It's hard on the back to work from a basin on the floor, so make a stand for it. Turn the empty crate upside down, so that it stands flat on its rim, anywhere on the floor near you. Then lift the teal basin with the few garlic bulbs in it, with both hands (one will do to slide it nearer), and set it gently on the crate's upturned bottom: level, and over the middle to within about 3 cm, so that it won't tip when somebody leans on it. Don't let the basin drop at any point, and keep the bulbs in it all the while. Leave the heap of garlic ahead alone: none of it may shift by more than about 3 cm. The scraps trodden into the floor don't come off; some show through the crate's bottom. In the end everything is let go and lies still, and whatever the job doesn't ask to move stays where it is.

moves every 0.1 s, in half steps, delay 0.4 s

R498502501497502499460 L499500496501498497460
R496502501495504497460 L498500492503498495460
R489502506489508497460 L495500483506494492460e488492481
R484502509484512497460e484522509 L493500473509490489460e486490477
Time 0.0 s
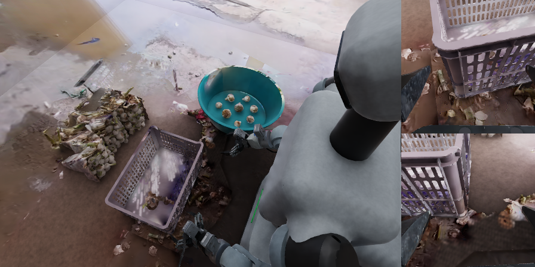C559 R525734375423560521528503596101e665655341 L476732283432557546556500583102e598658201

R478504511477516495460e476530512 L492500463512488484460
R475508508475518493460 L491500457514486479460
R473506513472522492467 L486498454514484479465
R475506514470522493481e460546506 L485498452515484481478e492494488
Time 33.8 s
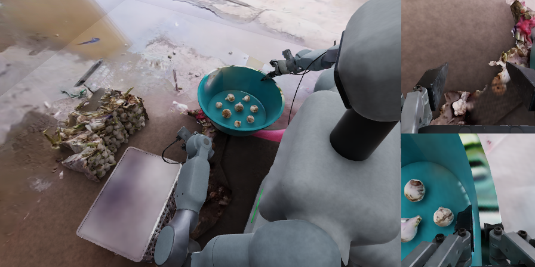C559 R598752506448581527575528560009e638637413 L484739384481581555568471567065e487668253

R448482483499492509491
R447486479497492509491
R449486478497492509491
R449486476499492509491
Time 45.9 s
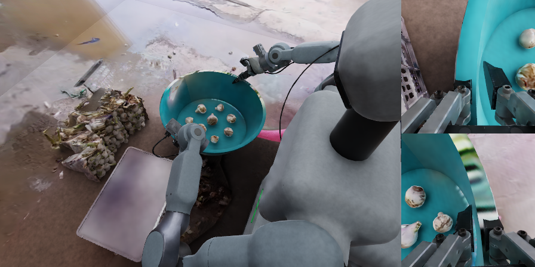C559 R543713462444581520565528570009e656616404 L472718374474584547560476576014e480661249

R447414445499494504491e494476508 L482384495511506501490e466438477
R443416447501494504491e488466516 L482390495513504500490e464432473
R445428444501494502491 L481400491511504501490
R448446441499492503491 L482420489511504501490
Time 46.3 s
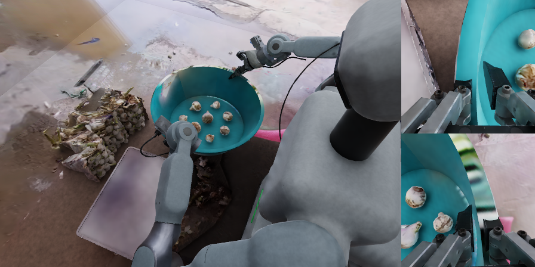C559 R537700456444580519565528570009e658615403 L466705368474584548559475577014e477655243

R447456437499492503491 L481428485511504501490
R440468437499494503491e470480530 L476440483511504501490e488448456
R438476436501494502491e465478534 L471448482511504501490e489444453
R442486435501492502491 L473460481508504500490
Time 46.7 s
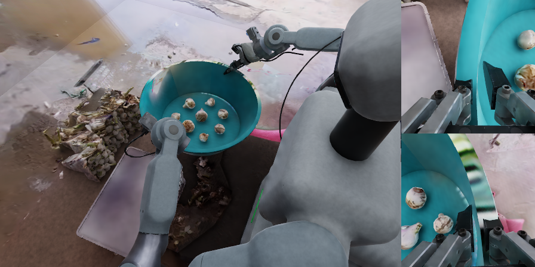C559 R528685449443580520565529570009e656611405 L458690360474584548559474577013e471644236

R444494434498492501491 L477470480508504500490
R443498432498494501491 L475472481508504500490
R441496433498492501491 L473470479508504500490
R443496432498492501491 L473470481510502499490e506464460
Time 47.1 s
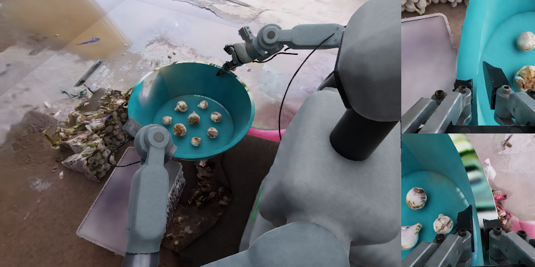C559 R519680440443580519564529571009e651608410 L449684351473583548558474577013e470636225

R444496434499492503492 L473470481510502499490e506460460
R444496434499494503492 L471468482509504501490
R445496433498494501492 L471470482509504501490
R447496433500492500492 L473472481510502499490
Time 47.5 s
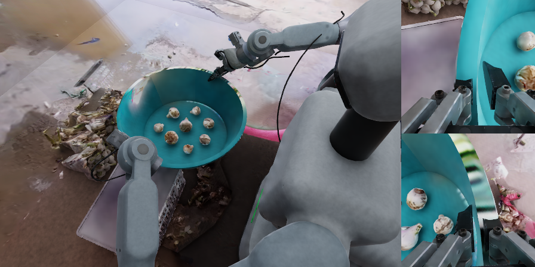C559 R507679430443580518563529573009e641606418 L439684339473584547557475578013e473632215

R447496433500492500492 L473470481510502499490e509468470
R449496430498492501492 L473470481508504500490e509462470
R451496430498492501492 L473468479509504501490
R451494430501494502492 L477468480511504501490
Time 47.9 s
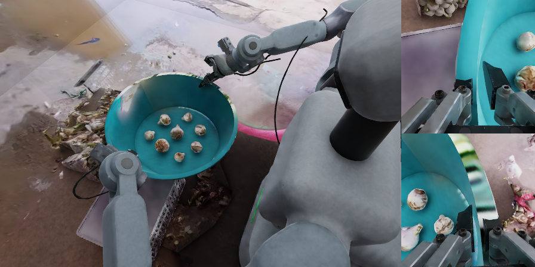C559 R497679420442580517562529573009e628604425 L430684329472584547556475579013e475626206

R452494429501494502492 L478470477510502499490
R452492429501492502492 L481470479510502499490
R451488432501492502492 L479468481511504501490e511452476
R449488432501494504492 L477466480511504501490e510442478
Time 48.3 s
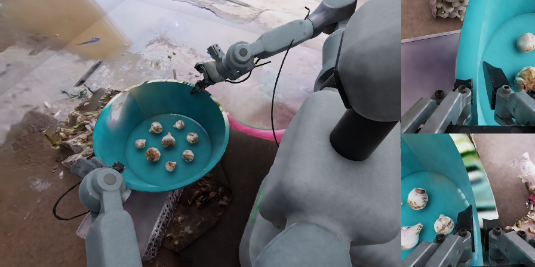C559 R487680410442580516560529574009e614602429 L422684318471584546555475580013e479621199

R447486433501494504492 L475464481511502501490
R448486435501494504492 L476466483509502501490
R448486435499494504492 L476466484509504501490e507450489
R446484435499494504492 L476466483511504501490
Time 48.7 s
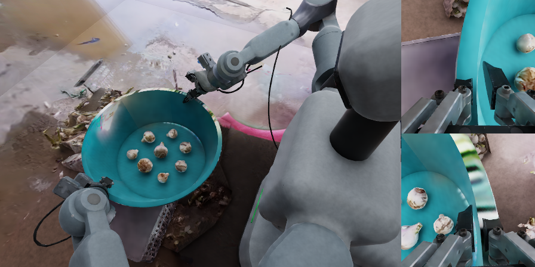C559 R481681399443581515560529575008e601601432 L416685307471584546554475580013e483616193

R444482436501494504492e418486486 L474466483511504501490
R444482436502494506492e419486483 L474466483511504501490
R444482436502494506492 L474464485511504501490
R445484438502494506492 L475466487511504501490
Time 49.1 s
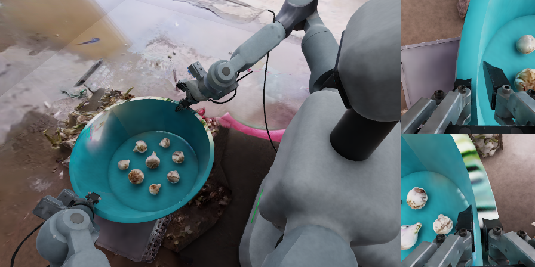C559 R472681386443581514559529576008e583600431 L408685293470584545552475581013e486607189

R445486440500494506492 L474470489511504501490
R446490442500494506492 L475474493511504501490
R452492448500494506492 L479476498511504501490
R462488460500496506492 L485474513509504501490
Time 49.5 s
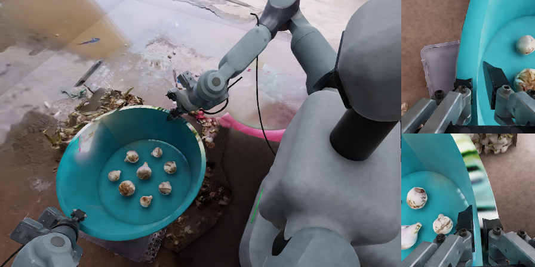C559 R464682375443581513558528577008e568598428 L401685281470584545552475582013e488600187

R466488467502496506492 L488474521511504501490
R467488468502496506492 L489474524509506503490
R470490470500496506492e476520489 L491476526509506503490e493480511
R475488474500496506492e483520493 L496476533511506501490e491474511
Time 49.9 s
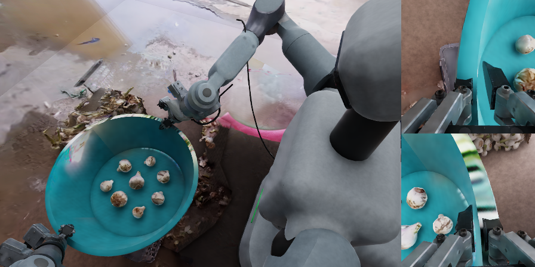C559 R457684366443581512557528577008e556599424 L395687271470584545551474582013e489598186

R476486476500496506492 L494472533511504501490
R473484479500496506492 L492468536511504503490
R473484479500496506492 L492468536509506503490
R476486478500496506492 L495470537509506503490e492476513
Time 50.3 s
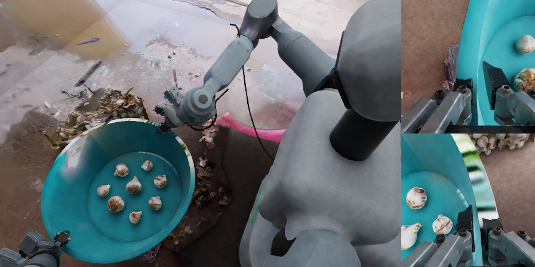C559 R455685362443581513557528577008e551601421 L393689267470584545551475582013e488597187

R479486479500496506492 L496472539509506503490e490472516
R479484481500496506492 L496470539509506503490
R478482484500496506492 L497466543511506503490
R481482485500496506492 L499466544511504503490
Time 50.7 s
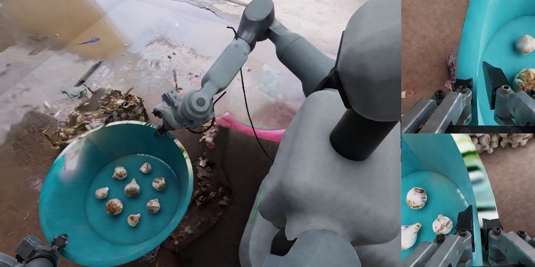C559 R453686360443581512557528577008e549602420 L392690265470584545550474583013e488595188

R481480487500496506492 L500466546511504503490
R484480488500496506492 L500466546509506503490
R484480488500496506492 L502466546509506503490
R483480486500496506492 L502466546509506503490
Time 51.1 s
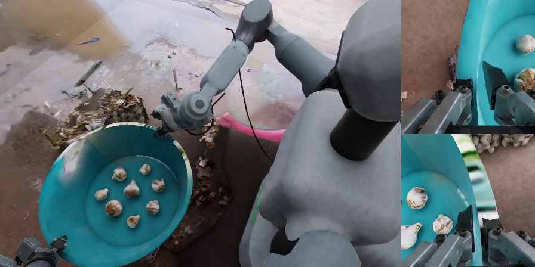C559 R452687359443581512557528577008e548603420 L391691264470584545551474582013e487593189

R483480486500496506492 L502466546511506501490
R484480488500496506492 L502466546511506501490
R484480488500496506492 L502466546509506503490
R484480488500496506492 L502466546509504503490
R484480488500496506492 L502466546509504503490
R484480488500496506492 L502466546511506503490
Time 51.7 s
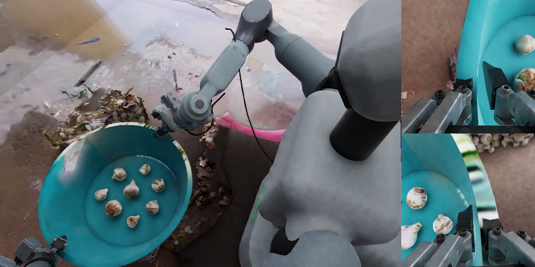C559 R452687359443581512557528577008e548603419 L391691264470584545551474582013e487593189

R484480488500496506492 L502464546511506503490
R484480488500496506492 L502464546511506501490
R484486488500496506492 L502468547511504501490
R484492490500496506492 L502472547509504503490
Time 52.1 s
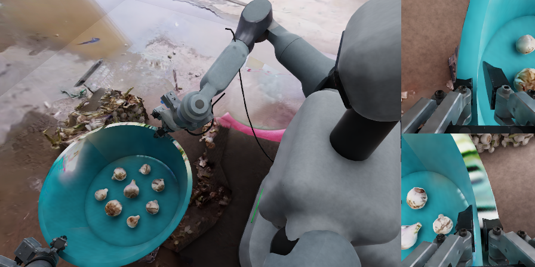C559 R452687359443581512557528577008e548603419 L391691264469584545550475583013e487593189

R487496492500496506492 L505474549509506503490
R487494492500496506492 L505472549511506503490e492476513
R487496492 L505472549511506501490e491470518
R487496492 L505470549509506501490
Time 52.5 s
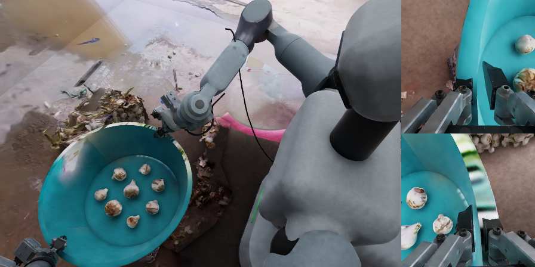C559 R452687359443581512557528577008e548603420 L391691264470584545550474583013e487592189

R487498493502496506492 L505470551509506503490
R487494493502496506492e492492496 L505468551511506503490
R487496492e492492494 L505472551511506501490e490476516
R484496490 L505478549511506501490e490474520
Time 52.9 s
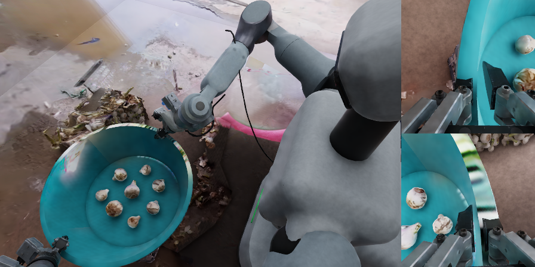C559 R453689359443581512557529577008e548604420 L391693264469584545550474583013e486590190

R484492490 L502474547509506503490
R482494489500496506492 L500474548511506503490
R482498491500496506492 L500478548511506503490
R484496490 L502476547511506501490e489480518
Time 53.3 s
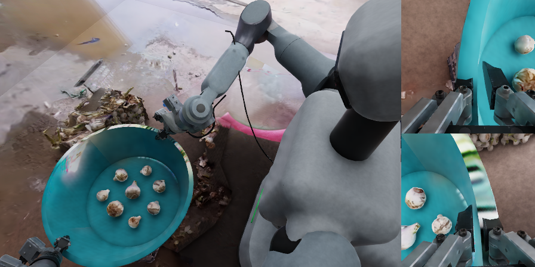C559 R453692359443581512557528577009e548604419 L392694264470584544550475583012e485589192

R486498490e489494493 L504478547509506501490e488476521
R488504489e489494493 L504482547509506501490
R500500500500500500492 L500500500500500500490
R500500500 L500500500
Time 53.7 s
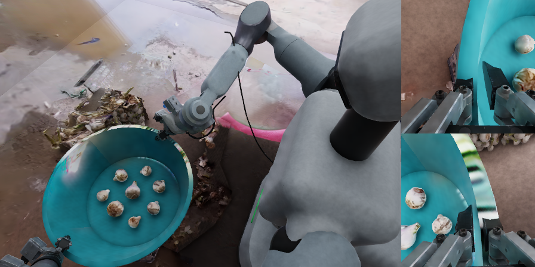C559 R453693359442580512556529578008e547604419 L391696264469584545551474582012e484588193

R496498501 L499494509
R495496504 L497492509
R493496504 L497492509
R495496504503500501540 L497492509501500502540
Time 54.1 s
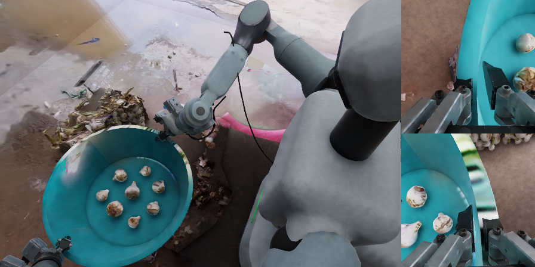C559 R452694359442580512556529577008e547603419 L391697264469584545551475583013e483586195

R495496504503500501540 L499490509501500502540
R496494508503500501540 L498490507503502501540
R511510513503502497540 L500496500500500500540
R516508512503502495533 L501494491498498501531e500482506
